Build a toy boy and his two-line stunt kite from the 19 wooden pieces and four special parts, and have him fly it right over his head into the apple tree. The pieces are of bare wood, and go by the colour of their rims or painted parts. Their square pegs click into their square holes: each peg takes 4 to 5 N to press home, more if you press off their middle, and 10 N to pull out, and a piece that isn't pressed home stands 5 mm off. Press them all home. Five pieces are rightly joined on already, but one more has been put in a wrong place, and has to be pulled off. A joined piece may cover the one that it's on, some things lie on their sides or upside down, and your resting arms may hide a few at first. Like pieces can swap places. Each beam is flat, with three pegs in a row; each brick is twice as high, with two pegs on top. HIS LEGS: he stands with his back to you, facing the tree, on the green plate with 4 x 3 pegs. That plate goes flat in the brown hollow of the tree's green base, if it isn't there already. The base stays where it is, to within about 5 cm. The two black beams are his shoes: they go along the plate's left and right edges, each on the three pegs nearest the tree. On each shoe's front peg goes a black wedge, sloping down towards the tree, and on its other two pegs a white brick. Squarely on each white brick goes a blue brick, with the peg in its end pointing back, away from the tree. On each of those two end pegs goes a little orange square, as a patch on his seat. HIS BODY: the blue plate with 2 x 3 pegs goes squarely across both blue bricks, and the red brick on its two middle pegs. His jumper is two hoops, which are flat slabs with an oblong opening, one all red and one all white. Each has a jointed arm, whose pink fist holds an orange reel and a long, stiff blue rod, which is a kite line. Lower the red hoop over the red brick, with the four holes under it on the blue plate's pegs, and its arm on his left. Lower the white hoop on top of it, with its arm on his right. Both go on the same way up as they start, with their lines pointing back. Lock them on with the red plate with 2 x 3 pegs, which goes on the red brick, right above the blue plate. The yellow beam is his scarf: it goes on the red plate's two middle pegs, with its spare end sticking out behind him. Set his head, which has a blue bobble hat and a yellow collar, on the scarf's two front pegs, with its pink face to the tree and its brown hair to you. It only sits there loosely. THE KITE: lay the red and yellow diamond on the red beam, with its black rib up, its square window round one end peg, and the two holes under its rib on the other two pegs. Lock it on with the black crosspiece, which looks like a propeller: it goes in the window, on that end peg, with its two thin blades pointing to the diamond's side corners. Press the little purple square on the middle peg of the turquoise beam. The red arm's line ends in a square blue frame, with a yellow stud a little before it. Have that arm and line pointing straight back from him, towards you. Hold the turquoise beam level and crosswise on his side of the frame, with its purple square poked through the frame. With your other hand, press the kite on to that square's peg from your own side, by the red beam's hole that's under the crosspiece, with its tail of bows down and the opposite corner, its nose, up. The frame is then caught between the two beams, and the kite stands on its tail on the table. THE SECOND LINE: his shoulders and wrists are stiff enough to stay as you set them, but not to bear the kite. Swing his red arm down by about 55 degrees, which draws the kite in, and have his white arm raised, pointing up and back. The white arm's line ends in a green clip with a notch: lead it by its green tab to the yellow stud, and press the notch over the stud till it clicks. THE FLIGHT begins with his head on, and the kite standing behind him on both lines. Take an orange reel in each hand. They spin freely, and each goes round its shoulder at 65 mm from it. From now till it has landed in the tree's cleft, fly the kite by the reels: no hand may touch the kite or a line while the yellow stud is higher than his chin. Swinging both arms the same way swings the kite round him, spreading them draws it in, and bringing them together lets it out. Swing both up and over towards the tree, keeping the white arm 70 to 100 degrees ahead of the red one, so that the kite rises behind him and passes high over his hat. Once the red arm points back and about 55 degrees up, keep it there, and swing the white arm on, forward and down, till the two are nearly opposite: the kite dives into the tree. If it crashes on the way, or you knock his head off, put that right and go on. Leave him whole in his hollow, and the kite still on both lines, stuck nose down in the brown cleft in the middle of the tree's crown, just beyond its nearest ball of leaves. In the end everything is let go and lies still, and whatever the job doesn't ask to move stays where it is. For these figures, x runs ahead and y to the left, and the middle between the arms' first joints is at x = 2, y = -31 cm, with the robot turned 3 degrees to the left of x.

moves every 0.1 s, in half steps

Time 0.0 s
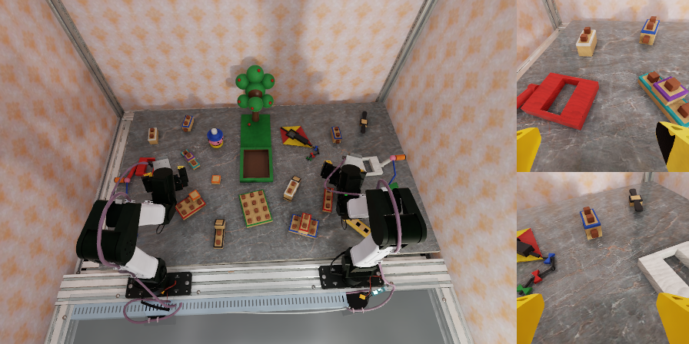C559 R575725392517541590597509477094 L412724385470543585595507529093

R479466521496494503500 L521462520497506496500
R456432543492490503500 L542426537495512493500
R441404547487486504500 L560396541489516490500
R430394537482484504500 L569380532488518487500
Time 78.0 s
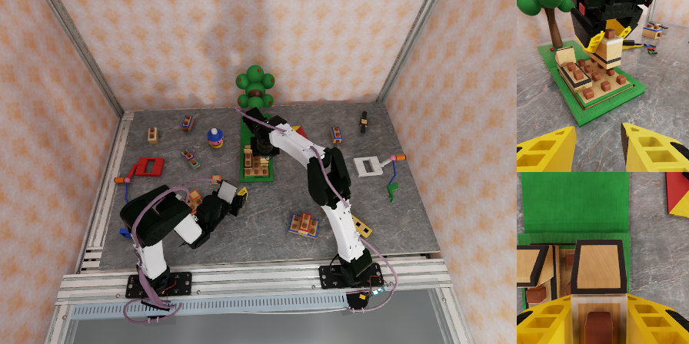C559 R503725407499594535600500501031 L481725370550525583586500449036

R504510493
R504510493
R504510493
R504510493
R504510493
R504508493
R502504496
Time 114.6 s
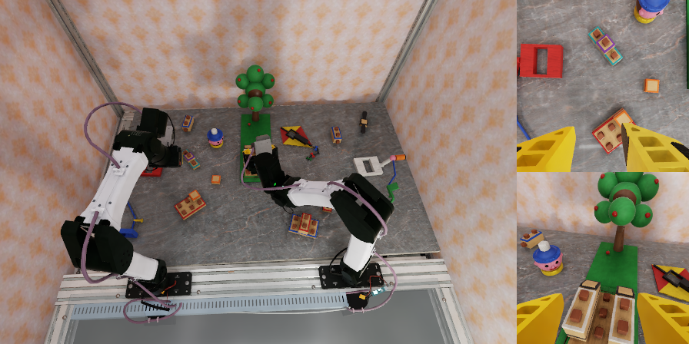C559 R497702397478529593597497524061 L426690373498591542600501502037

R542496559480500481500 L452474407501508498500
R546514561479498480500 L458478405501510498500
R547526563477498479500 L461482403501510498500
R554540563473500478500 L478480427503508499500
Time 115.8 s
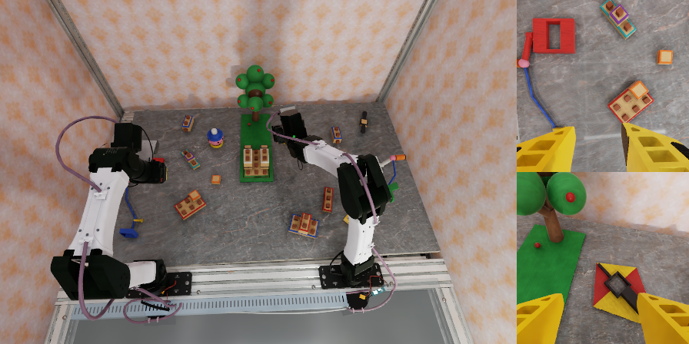C559 R523707424494555584598487515061 L418690360500592539600500499037

R574532530470498494500 L500482478
R578532528469498496500 L501482476
R576532522470498496500 L503482477
R581534518470500498500 L503482477
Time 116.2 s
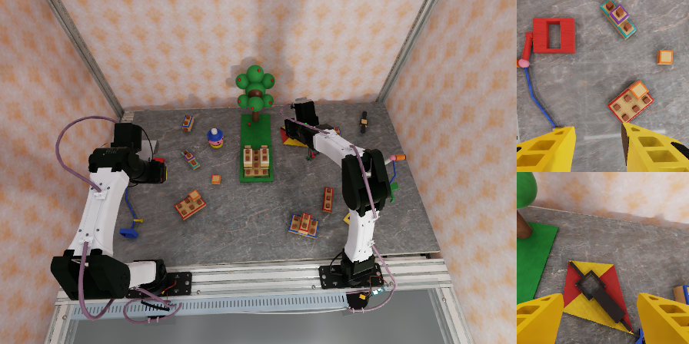C559 R537710432498564577598487513061 L418690360500592539600500499037

R581534513470500498500 L503482477
R578532510470500501500 L503482477
R582530505470500503500 L503482477
R585530500469500505500 L502484479
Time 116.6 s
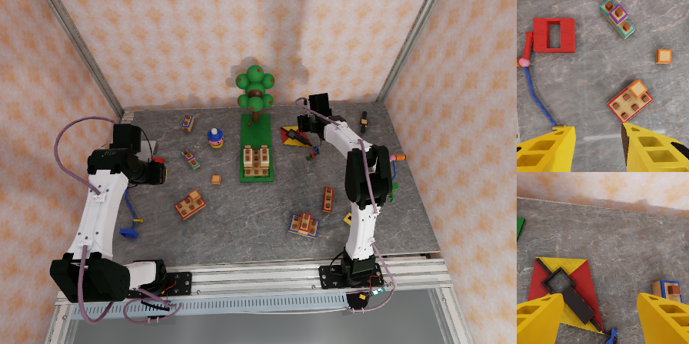C559 R550712436501571570599489509061 L418688359501591541600500499037

R581528498470498505500 L501488485
R584530493470500507500 L499496493
R584530488470500510500
R580528484470500510500
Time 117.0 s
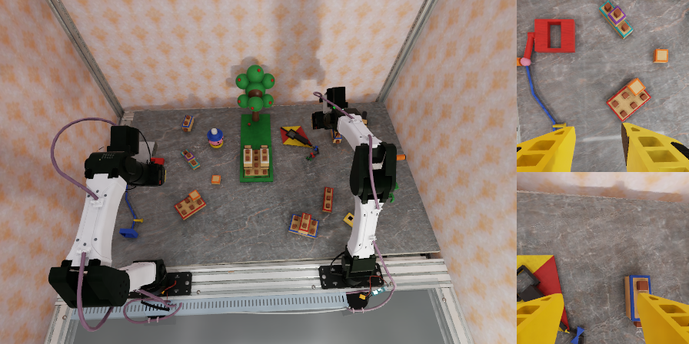C559 R565714438503578563600492505061 L418687358501591542600500498037

R573532478472500511500
R561532477474498512500
R548532475477496511500
R538530477477496511500
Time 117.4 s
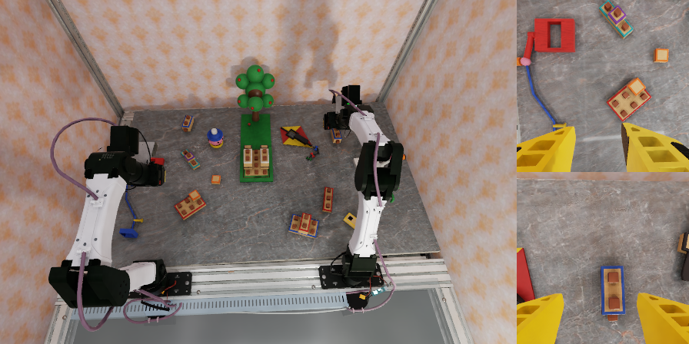C559 R575717437502583556600496503061 L418687357501591542600500498037

R525522481482496509500
R514524485485496508500
R508528484487494507500
R506530487488494505500
